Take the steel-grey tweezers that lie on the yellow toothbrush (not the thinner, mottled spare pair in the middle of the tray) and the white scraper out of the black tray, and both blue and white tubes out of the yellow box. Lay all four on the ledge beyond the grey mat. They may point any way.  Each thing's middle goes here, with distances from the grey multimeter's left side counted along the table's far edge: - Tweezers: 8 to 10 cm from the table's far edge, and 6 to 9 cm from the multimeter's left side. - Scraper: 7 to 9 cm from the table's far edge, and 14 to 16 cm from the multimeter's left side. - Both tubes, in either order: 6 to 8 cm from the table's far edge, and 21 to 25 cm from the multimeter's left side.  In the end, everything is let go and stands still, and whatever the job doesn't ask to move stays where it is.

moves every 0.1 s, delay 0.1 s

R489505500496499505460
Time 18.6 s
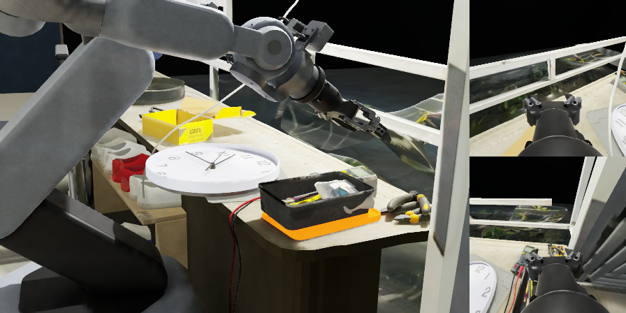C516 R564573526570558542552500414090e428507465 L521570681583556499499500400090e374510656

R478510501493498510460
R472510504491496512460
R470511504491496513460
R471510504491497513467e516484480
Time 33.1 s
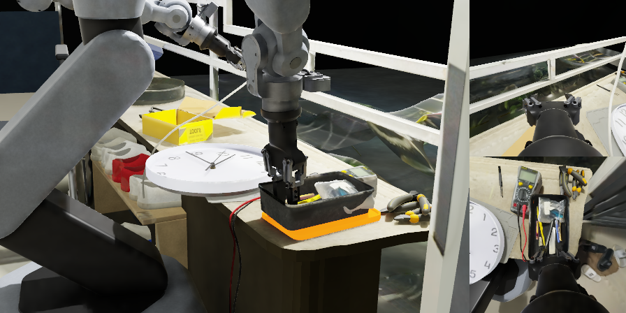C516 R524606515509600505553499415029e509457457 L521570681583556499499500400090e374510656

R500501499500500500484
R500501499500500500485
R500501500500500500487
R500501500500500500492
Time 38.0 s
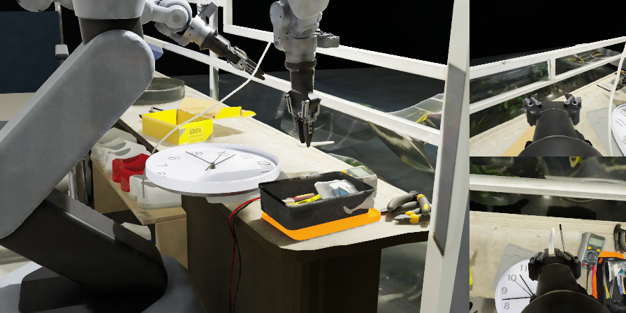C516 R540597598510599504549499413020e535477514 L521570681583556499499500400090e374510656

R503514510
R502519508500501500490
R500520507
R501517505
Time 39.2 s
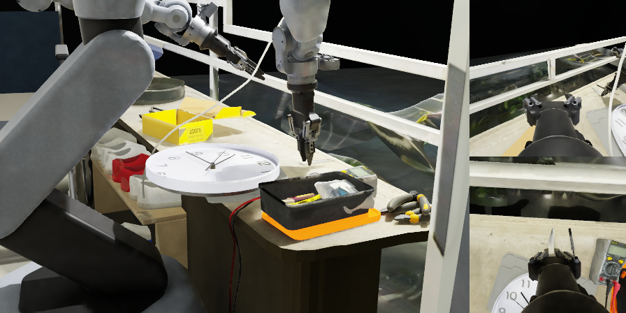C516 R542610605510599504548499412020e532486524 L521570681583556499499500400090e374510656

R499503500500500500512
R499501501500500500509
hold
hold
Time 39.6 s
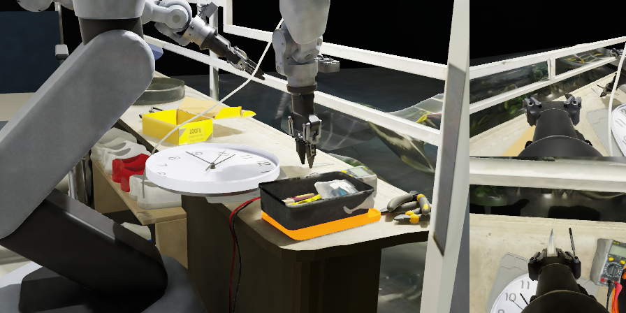C516 R542611605510599504548499412031e531487524 L521570681583556499499500400090e373510656

hold
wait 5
R500489499 L487504498499498503460
R500477498 L474509496498496505460
R501468496 L467511494497495506460
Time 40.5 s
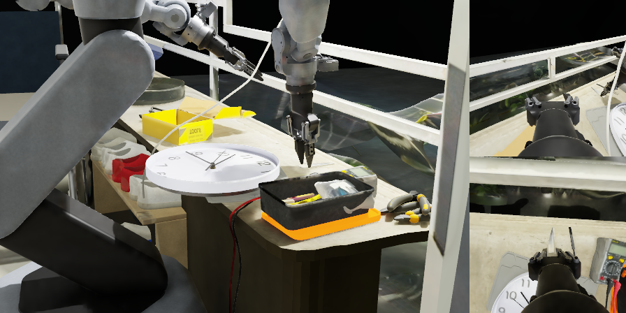C516 R541609604509600503548499412031e532486523 L518571681581558500501499400070e372509655

R500466494 L465512494497494506477
R499469492 L467510494498495506489
R499474486e502489475 L467510494498495506500e481484492
R499477479e500489470 L467510495498494506500e481482494
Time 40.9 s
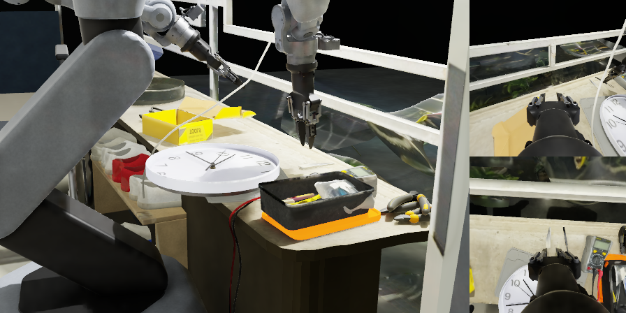C516 R541597601510599504548499412031e534480516 L505576679576565504509496400038e364504648

R498480476 L467511493497495507500
R497482476 L467511493497495507500
R497484473 L466511495498495506500
R498487472 L467511494498495506500
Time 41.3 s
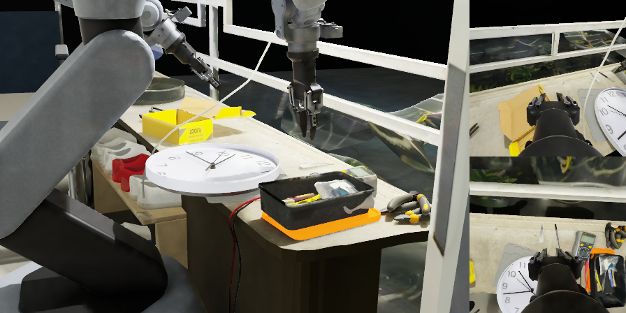C516 R541590591510599504547499412031e534475505 L491581676569572507517494402038e357498645

R498489476 L467511495497495506500e486482496
R498491481 L467511494497495506500e486480499
R498492483 L467512495498495507500
R499495490 L468512493498495506500
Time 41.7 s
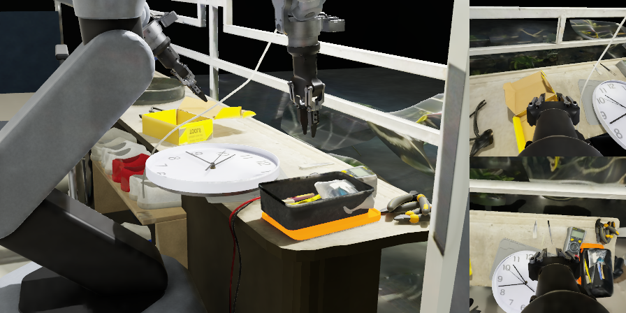C516 R540586581510599504547499412031e532472496 L478586674561578509525492403038e352492642

R499497497 L471511494498496505500e490484498
R500498501 L474509496498496505500e492484504
L480507495498497504500
Re503493502 L488504496499499503500
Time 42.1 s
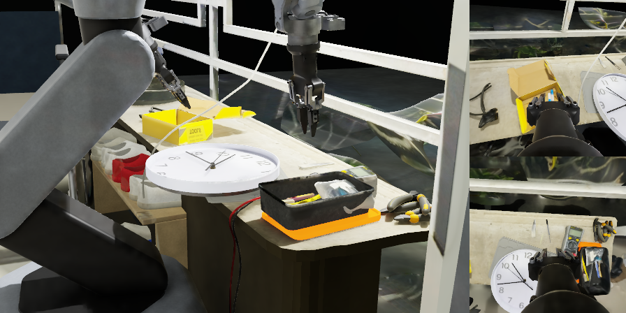C516 R540586579510599504547499412031e532471494 L467590673555583511532491406038e348486640

Re503492502 L490504497499499502500e497491508
L490504497499498502500e497490511
L489505497
L491504497499499502500
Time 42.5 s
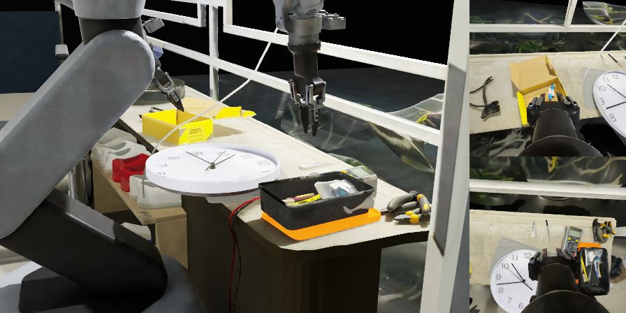C516 R540585579510599504548499412031e533469494 L463591672552585511534491406038e347483642

L492503498
L492503498500499502500e499491512
L492503498e499489515
Re503493503 L493503497499500501500
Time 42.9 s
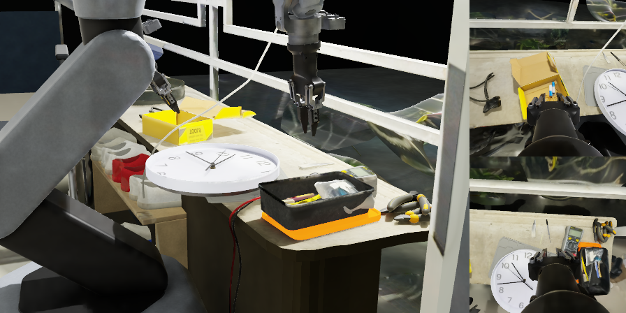C516 R540585579510599504548499412031e533469494 L460593671550586511536491407038e347481644

Re503494503 L495502498
L498501500
hold
hold
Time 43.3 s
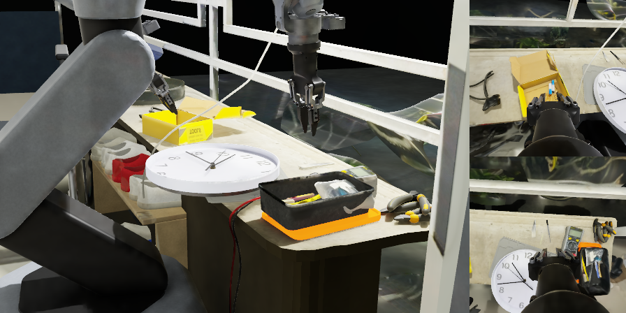C516 R540585580510599504548499412031e533468495 L459593671550586511536491407038e347480646

L507509501500501500500
L515518501500502500500
L520523501
L519524501500502501500e519521521
L516524502e518517522
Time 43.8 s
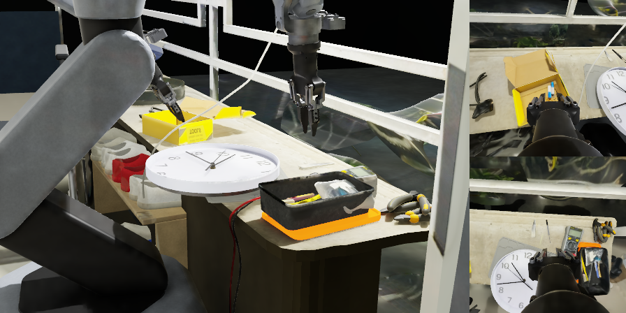C516 R540585579510599504548499412031e533468495 L464600671550586510534491407038e351487648

L515523502
L510519501
L508513502
L505508501e507503510
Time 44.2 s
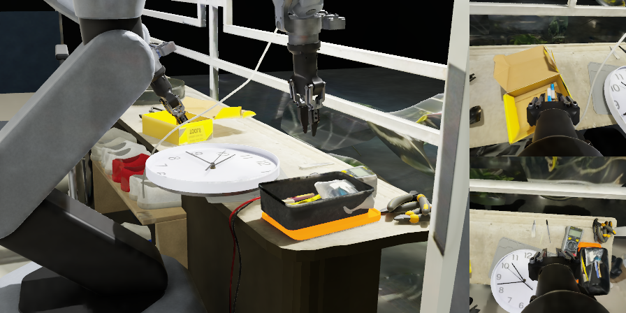C516 R540585579510599504548499412031e533467495 L469608672549587509533491406038e357493654

L503505500e505499512
L501503500500500500494
L501501499500500500494
L501500500500500500487
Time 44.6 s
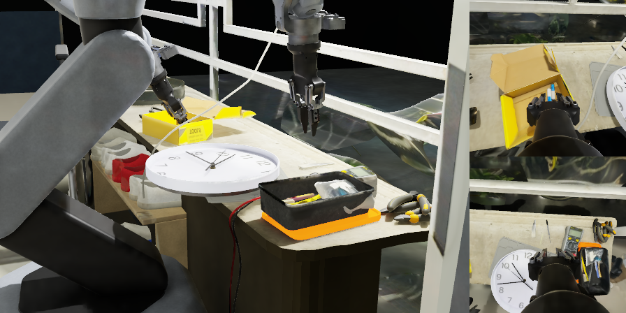C516 R540585580510599504548499412031e533467495 L470610672549586509534491406035e358493657

L501500500500500499487
L501500500500500499487
L500501500500500500487
L500501500500500500487
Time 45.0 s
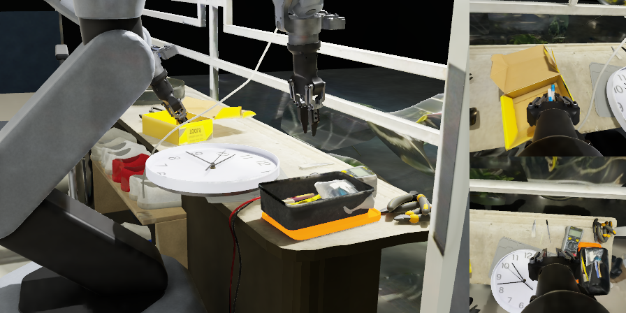C516 R540585580510599504548499412031e533467495 L471610672550586509534491406022e358494657

L500501500500500500494
L499501500500500500494
L498490499500500500494
L496480498500500500504
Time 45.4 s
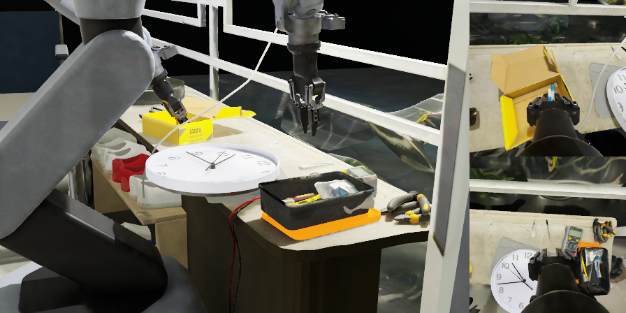C516 R540585580510599504548499412031e533467495 L470609672550586509534491406022e358493657

L498468499
L500463500e491475513
L502464501e494475517
L503468501
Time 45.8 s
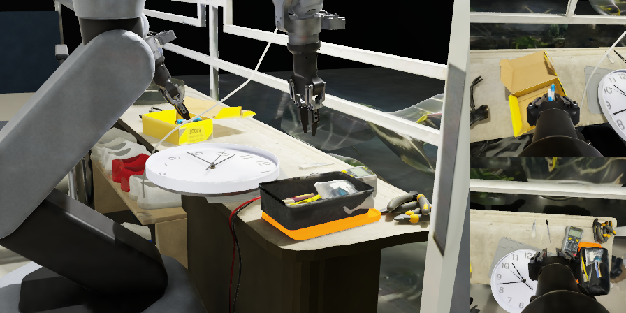C516 R540585580510599504548499412031e533467495 L469598672549586509534490406022e355486659

L502481500
L502492500e500495505
L501497500e501497505
L501498499
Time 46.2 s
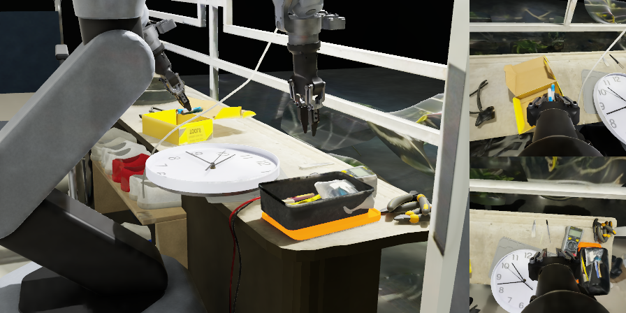C516 R540585580510599504548499412031e533467495 L469592672550586509534491406022e354481661

L501498499
hold
hold
hold
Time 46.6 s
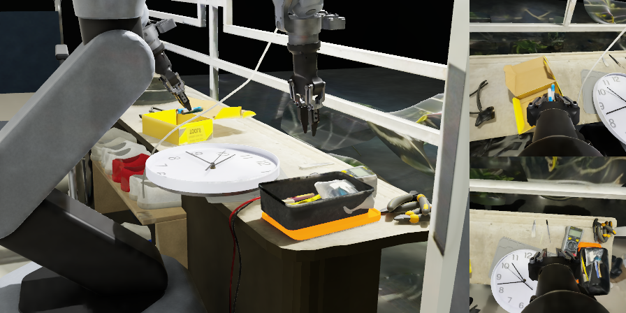C516 R540585580510599504548499412031e533467495 L469592671550586509533491406022e354481662

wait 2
L512490499500506500500
L524480498500511500500
L534477499501514499500e526489545
L536480498500515499500e533485551
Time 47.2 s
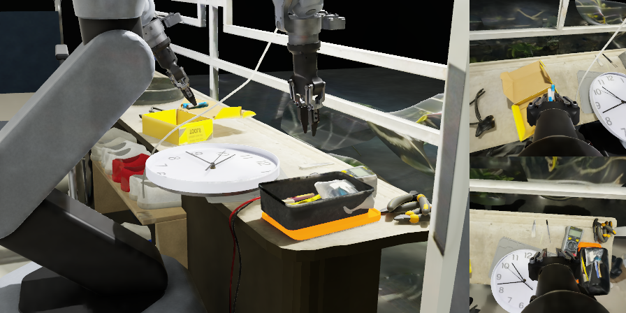C516 R540585580510599504548499412031e533467495 L475587671550586504524490403022e358480669

L530486498500513499500
L530493498500513499500
L533498498500514500500e543490541
L531498501501512500500e544487540
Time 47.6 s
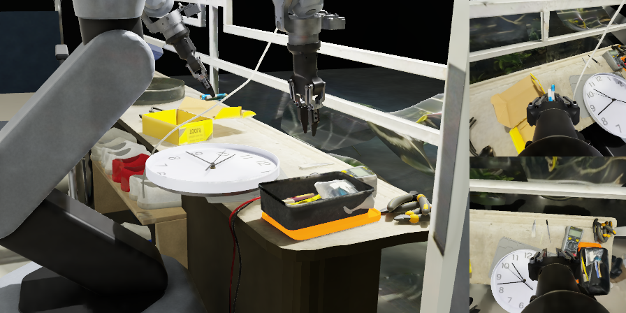C516 R540585580510599504548499412031e533467495 L489582669551586493504489401022e370476685

L529504500501512500500
L531510498500512500500
L533510502501512500500e536512515
L533511498501512500500e536514512
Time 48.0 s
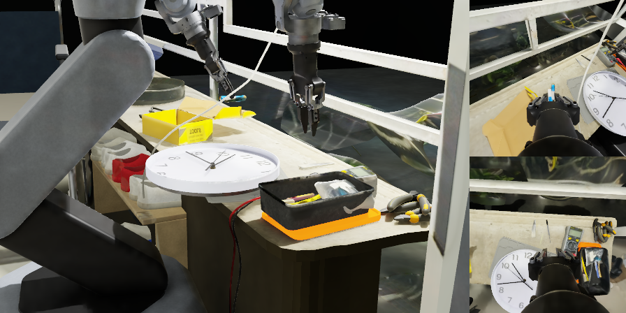C516 R540585580510599504548499412031e533467495 L501584668550585484486490402022e385477696

L533512495501513500500
L530511493500512500500
L529511489500512499500
L529512484500513499500e534519501
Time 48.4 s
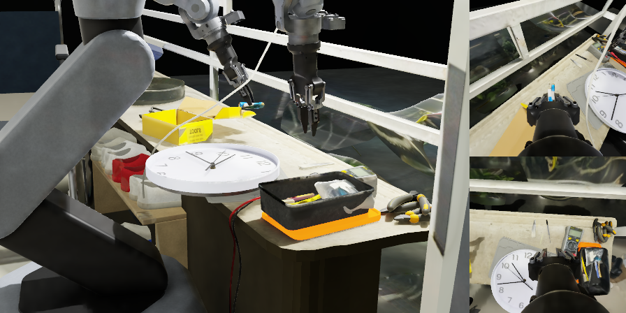C516 R540585580510599504548499412031e533467495 L514588665546585476467491406022e398484698

L525511484499511500500e533514502
L524510484500511500500
L524511478500513500500
L522510476500512500500
